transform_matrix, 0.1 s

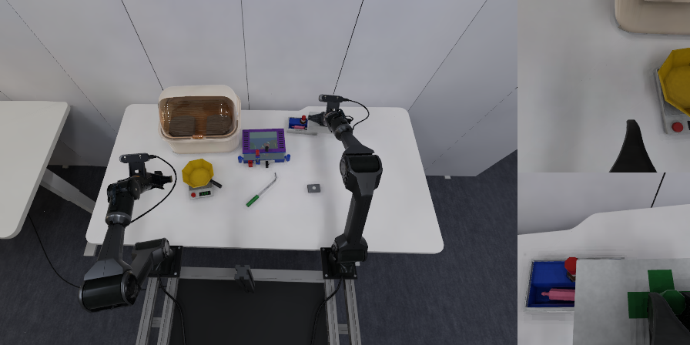R 560 -305 139, 64 -7 -76, -11 -99 -1, 16. L 241 339 228, 58 6 -81, 10 -100 0, 45. Camera -175 -42 1079, 45 2 -89, 1 -100 -2
right matrix: 0.757 -0.112 0.644 0.560 -0.091 -0.994 -0.066 -0.305 0.647 -0.009 -0.762 0.139; gripper: 0.016
left matrix: 0.805 0.100 0.585 0.241 0.081 -0.995 0.058 0.339 0.588 0.000 -0.809 0.228; gripper: 0.045

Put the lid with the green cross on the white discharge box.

right matrix: 0.759 -0.106 0.643 0.548 -0.088 -0.994 -0.061 -0.253 0.646 -0.011 -0.764 0.148; gripper: 0.000
left gripper: 0.046
